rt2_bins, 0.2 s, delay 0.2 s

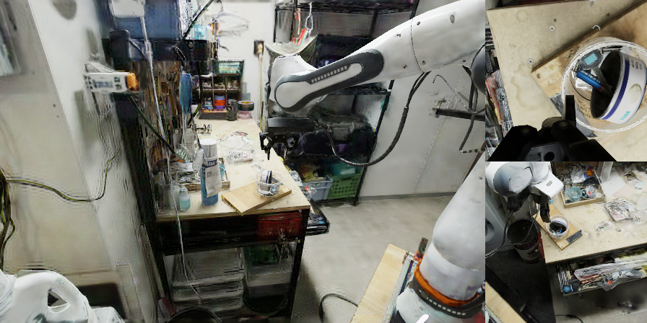R 542 -14 193, 6 -6 -100, 69 73 0, 60. Camera 87 641 560, 62 -65 -44, -72 -70 1

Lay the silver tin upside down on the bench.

0 134 127 124 129 130 116 83
